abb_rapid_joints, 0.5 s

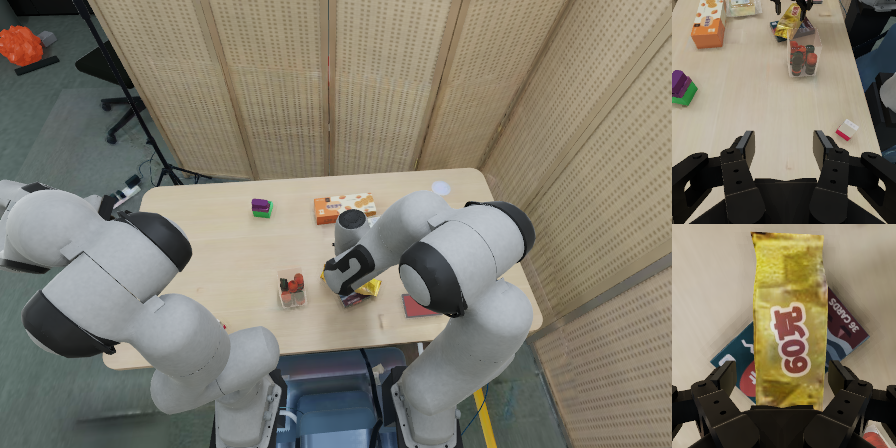R joints 28 7 3 -155 -2 162 97, 345 -40 64, 0 -1 -100, -94 33 0, 78. L joints 23 1 31 -122 -27 88 102, 329 499 291, 6 -68 -73, -100 -8 0, 51. Camera -154 20 1131, 55 -2 -84, -1 -100 2
T_ROB_R: MoveAbsJ [28.3,6.8,2.6,-155.2,-2.2,161.5,97.3], vmax, fine, tool0;
T_ROB_R: g_MoveTo 78.4;
T_ROB_L: MoveAbsJ [22.7,1.2,30.8,-122.2,-27.2,88.1,102.2], vmax, fine, tool0;
T_ROB_L: g_MoveTo 50.6;

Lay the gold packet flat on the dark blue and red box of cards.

T_ROB_R: MoveAbsJ [29.0,-15.6,2.2,-154.5,0.6,138.9,95.0], vmax, fine, tool0;
T_ROB_L: g_MoveTo 50.9;
